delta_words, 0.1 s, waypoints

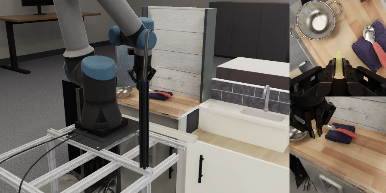R -17 409 1364, -7 99 16, 94 1 35, 13. Camera 482, 0 32 95, 100 0 0

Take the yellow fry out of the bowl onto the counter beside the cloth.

R right 24 near 19 tipaway 0 close 13
